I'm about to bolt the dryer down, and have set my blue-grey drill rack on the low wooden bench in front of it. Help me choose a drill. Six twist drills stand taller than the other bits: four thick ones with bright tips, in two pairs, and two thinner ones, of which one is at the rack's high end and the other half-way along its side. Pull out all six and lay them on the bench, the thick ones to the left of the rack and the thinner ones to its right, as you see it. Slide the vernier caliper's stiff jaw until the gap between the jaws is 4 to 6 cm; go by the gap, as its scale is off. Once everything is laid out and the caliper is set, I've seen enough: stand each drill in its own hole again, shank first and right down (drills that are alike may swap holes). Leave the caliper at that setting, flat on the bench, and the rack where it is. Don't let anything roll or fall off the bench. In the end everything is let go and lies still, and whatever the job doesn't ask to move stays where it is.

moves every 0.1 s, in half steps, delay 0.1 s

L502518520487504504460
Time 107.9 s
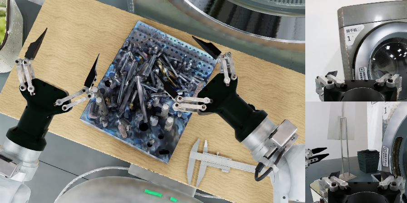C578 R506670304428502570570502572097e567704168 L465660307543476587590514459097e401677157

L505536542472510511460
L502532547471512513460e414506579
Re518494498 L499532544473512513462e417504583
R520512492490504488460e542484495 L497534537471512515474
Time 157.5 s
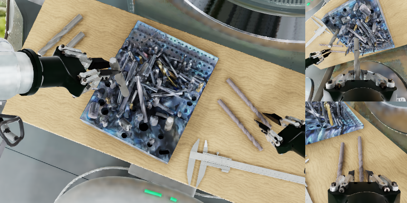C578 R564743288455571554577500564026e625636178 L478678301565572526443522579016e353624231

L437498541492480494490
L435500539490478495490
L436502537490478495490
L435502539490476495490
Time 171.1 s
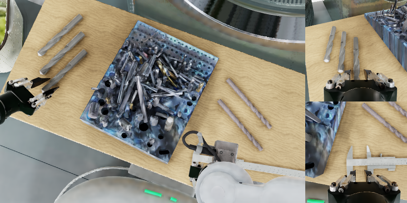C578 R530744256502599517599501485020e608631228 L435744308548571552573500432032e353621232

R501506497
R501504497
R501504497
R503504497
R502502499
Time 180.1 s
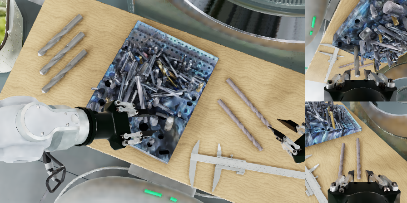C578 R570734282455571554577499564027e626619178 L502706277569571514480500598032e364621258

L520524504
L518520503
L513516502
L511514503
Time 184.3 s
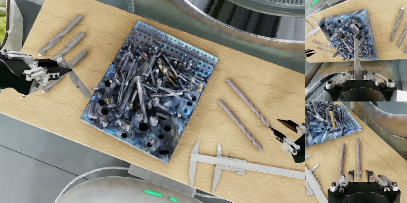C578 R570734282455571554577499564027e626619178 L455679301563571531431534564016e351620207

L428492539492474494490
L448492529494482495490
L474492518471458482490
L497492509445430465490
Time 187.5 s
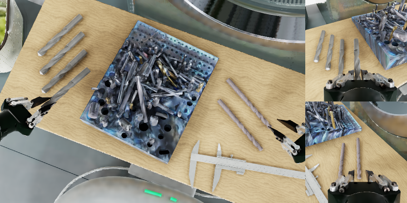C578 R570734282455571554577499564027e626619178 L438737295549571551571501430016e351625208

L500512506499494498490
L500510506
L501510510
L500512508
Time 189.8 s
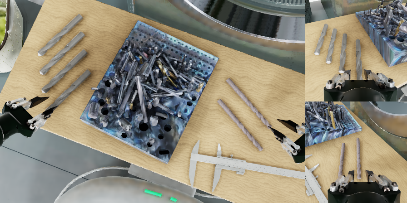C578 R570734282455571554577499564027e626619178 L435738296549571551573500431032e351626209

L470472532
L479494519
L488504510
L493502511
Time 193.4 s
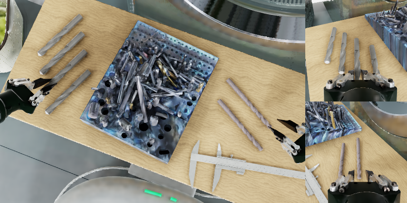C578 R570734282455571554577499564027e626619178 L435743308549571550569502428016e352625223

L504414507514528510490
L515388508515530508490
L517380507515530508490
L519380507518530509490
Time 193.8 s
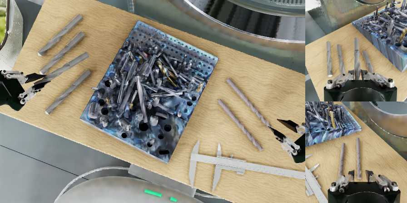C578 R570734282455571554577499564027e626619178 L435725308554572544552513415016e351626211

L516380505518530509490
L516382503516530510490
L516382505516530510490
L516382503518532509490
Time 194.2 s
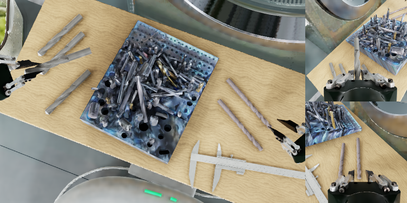C578 R570734282455571554577499564027e626619178 L438703308557572538531525408016e351626204

L512392505518532509490e502516493
L510402505519530507490e501518504
L508440506539552519490
L502478508563574533490
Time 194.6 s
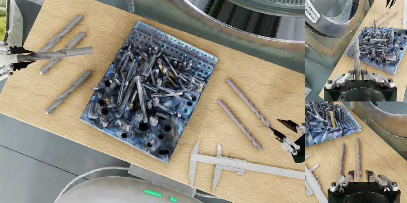C578 R570734282455571554577499564027e626619178 L440686308561572534500543410016e352627203

L501496502566580538490
L500496500566580538490
L504494501568580535490
L506492500568580535490
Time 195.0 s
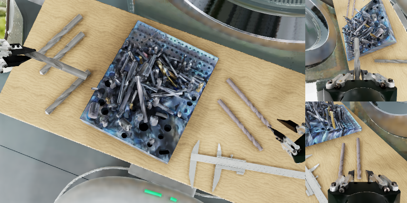C578 R570734282455571554577499564027e626619178 L439686309560572534440569459016e351627203

L505496496566580536490
L508494498565580534490
L506498494566584536490
L507500487570592543490e499434509
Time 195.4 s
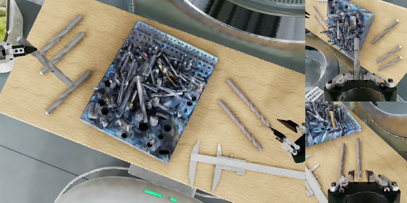C578 R570734282455571554577499564027e626619178 L439684311560571536420555524016e351623204

L534498475552578534490e499468517
L561496462535562525490e498484528
L568492464516538512490
L567490473510522505490
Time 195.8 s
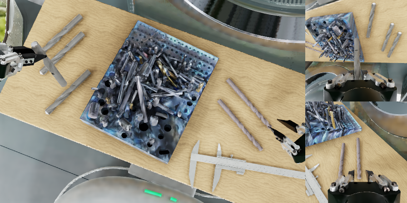C578 R570734282455571554577499564027e626619178 L448684307562573531431531565016e351617208

L568490475510520505490
L576488470509522503490
L552488479507516502490
L551488482508514504490
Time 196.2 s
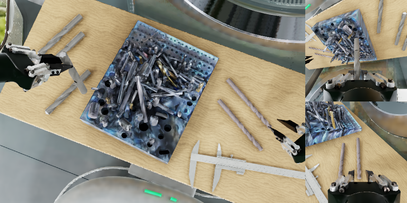C578 R570734282455571554577499564027e626619178 L460683302563573527439525575016e351618216

L561488481510516505490
L576484470509522503490
L552488478507516502490
L551488482507516502490
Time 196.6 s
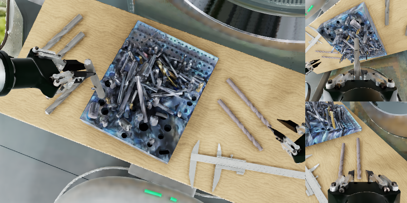C578 R570734282455571554577499564027e626619178 L472681298564573524447519583016e352619225

L561488481509518503490
L573486473511520503490
L550490478507514502490
L550490478507516502490
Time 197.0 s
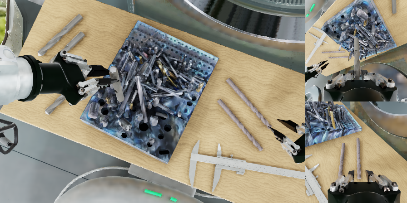C578 R570734282455571554577499564027e626619178 L483680294565573521456513589016e355620236

L561488481509518503490
L573486473511520503490
L550490480509514501490
L546504479509516501490
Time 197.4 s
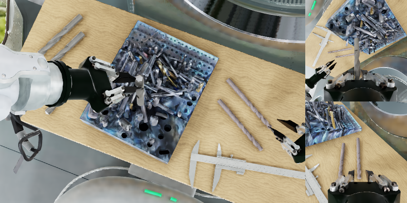C578 R570734282455571554577499564027e626619178 L494678291565573518465507594016e359621247

L555516481509520503490
L566526471509522503490
L538518486505512503490e529486547
L512536492e513484521
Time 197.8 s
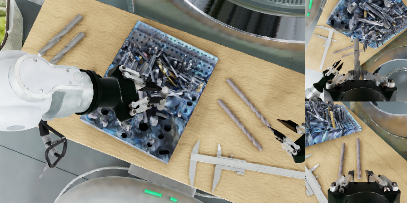C578 R570734282455571554577499564027e626619178 L506682285566574514479501598016e365622259

L503552503
L503558497
L501546497
L499534498
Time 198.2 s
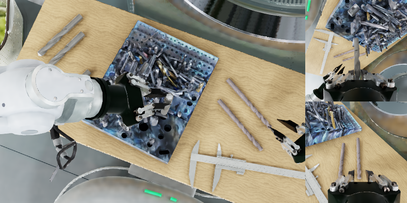C578 R570734282455571554577499564027e626619178 L506691286566574514479500598016e367621263

L500528500
L500524500e507490508
L500520500e507488508
L499516503
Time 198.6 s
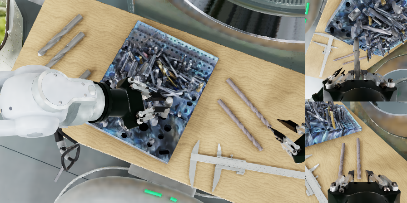C578 R570734282455571554577499564027e626619178 L506696285566574514478501598016e368621264

L501514502
L500514500
L499516498
L499512503
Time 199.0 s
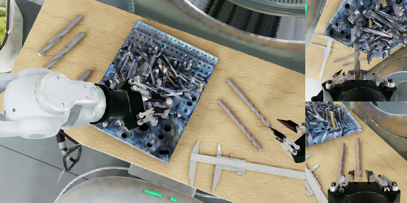C578 R570734282455571554577499564027e626619178 L507699286566574514478500598016e369621265

L499506503
hold
hold
hold
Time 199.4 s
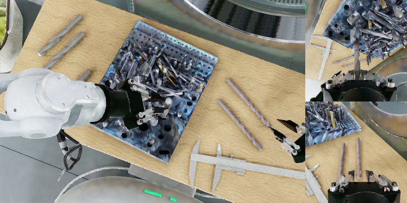C578 R570734282455571554577499564027e626619178 L506700286566574514478501598016e369621265

L501506497
L499510498
L498514501
L499516503
L500516500
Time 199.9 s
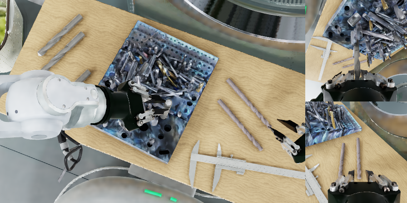C578 R570734282455571554577499564027e626619178 L506702286566574514479501598016e369621265

L500510500
L498504501e503490503
Le503490503
hold
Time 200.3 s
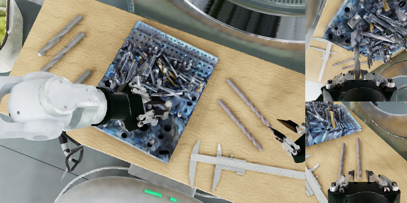C578 R570734282455571554577499564027e626619178 L506703286566574514478501598016e370621266

hold
hold
L500516500501500497490
L500528500
L495536497
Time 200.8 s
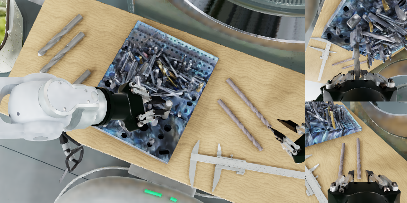C578 R570734282455571554577499564027e626619178 L506706286567573514479500598016e370621266

L496520501
L496516501
L498516501501500497490
L498518501
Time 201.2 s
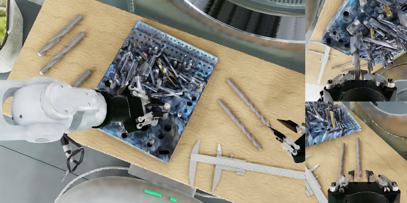C578 R570734282455571554577499564027e626619178 L506709286568572515479500598016e371622267

L497518499e507492508
L498516501e507490510
L498516501
L499510503
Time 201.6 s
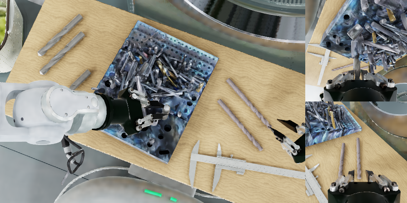C578 R570734282455571554577499564027e626619178 L506713286568572515479500598016e372622268

L498506501
L498502501
hold
hold
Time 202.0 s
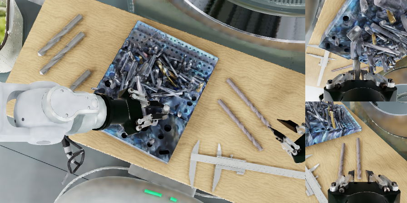C578 R570734282455571554577499564027e626619180 L506713286568572515479500598016e372622268

hold
R492512509 L500500500499498498514
R486522517 L501500502499498498513
R483528520 L498502501500500500512
R487524519
R490520516
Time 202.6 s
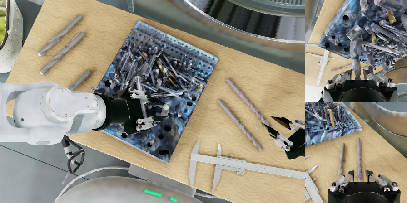C578 R566739285455571554577500564027e626620185 L506713286568572515478500598029e372622268

R494516514
R497510509
R496508508
R497510509
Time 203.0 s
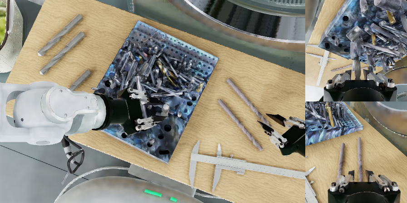C578 R565741287455571554577500564027e625622189 L506713286568572515478500598029e372622268

R497512509
R497512511
R497510509
R498504507500498500473
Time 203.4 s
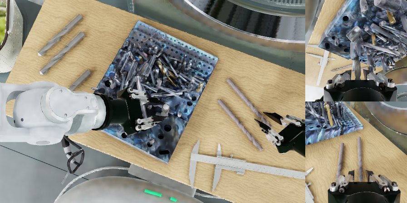C578 R564743288455571554577500564027e625623192 L506713286568572515478500598029e372622268

R501502504500500500473 Le504492505
R505500503500500500482 Le504492505
R503500501500500500489
R503500501500500500489
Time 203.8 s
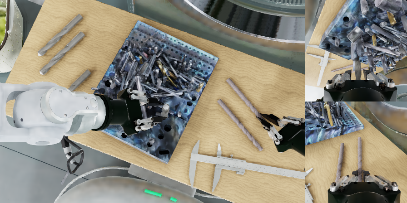C578 R563743288454571553576500565011e625623193 L506714286568572515478500598029e372621269

R503500503500500500489
hold
hold
hold
hold
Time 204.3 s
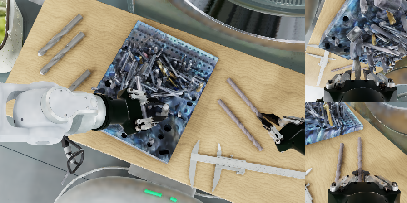C578 R564743289454571553576500565011e625622192 L506713286568572515478500598029e371621267

R500480500506492492490 L484480497
R500458500514484483490 L469460493
R492424500517480480490 L440446489495486497500
R486408496515480481490 L419442488488474495500
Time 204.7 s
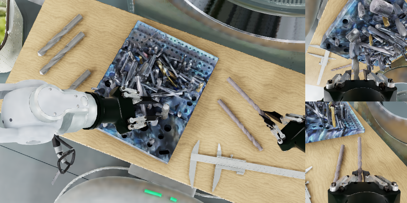C578 R564736289457572554569487571011e625619189 L498708286567572517474501597029e365620257

R482412497512482486490 L422466491488474495500
R482428495511486488490e503490451 L433490500492480494500
R484436495509488489490e502496453 L432506502492482496500
R487452500506492494490 L454508500493486498500
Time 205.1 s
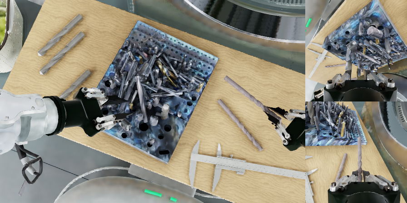C578 R562721288459573555558475577011e626615180 L482704286566571523458509590029e354622234

R490456503508492493490 L454510502493486498500
R491456499509488489490 L442510501492484496500
R485448498511486488490 L427514506492480496500
R489466499506492492490 L452510507496486499500
